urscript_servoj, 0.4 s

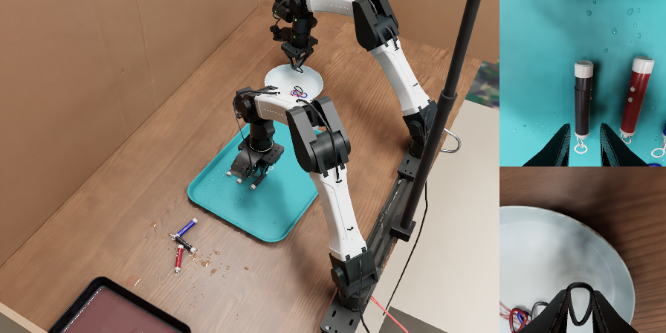R joints -19 138 119 -69 0 -2, 454 -402 52, 4 -2 -100, -28 -96 0, 19. L joints -32 126 97 -61 -1 -119, 352 27 41, -1 0 -100, 100 -7 -1, 22. Camera -74 849 1120, 32 -57 -76, -87 -49 0
servoj([-0.3238, 2.4119, 2.0831, -1.2092, -0.0081, -0.0393]) # right
rq_move(203) # right
servoj([-0.5641, 2.1961, 1.6855, -1.0664, -0.0091, -2.0683]) # left
rq_move(195) # left

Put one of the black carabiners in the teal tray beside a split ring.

servoj([-0.1805, 2.2184, 1.8212, -1.1287, -0.0001, -0.1461]) # right
rq_move(220) # right
servoj([-0.5199, 2.1179, 1.7274, -1.1219, -0.0076, -2.0764]) # left
rq_move(180) # left
